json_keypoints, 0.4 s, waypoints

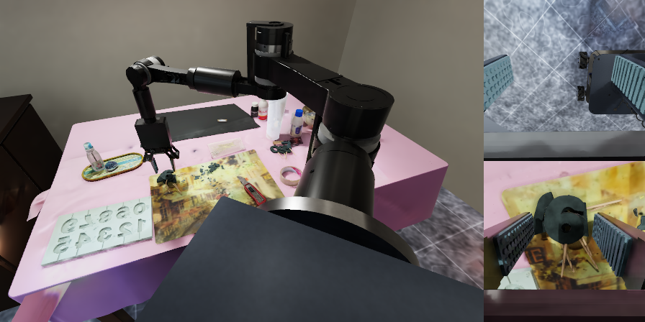R 605 -504 59, -1 0 -100, -83 -55 0, 55. L 367 432 181, 0 1 -100, -1 -100 -1, 84. Base. Head -65 40. Camera 72 -51 642, 32 -68 -65, -91 -42 -1
{"right": {"points": [605.2, -504.1, 178.6, 636.0, -483.2, 58.4, 573.0, -524.7, 58.8]}, "left": {"points": [367.6, 430.8, 301.0, 366.9, 379.7, 180.5, 367.7, 484.1, 181.4]}, "base": [0.0, 0.0, 0.000], "head": [-1.136, 0.697]}

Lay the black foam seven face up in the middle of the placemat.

{"right": {"points": [605.4, -508.2, 206.0, 637.2, -486.5, 85.9, 572.2, -529.4, 86.2]}, "left": {"points": [367.5, 430.8, 301.0, 366.8, 379.7, 180.5, 367.7, 484.1, 181.5]}}
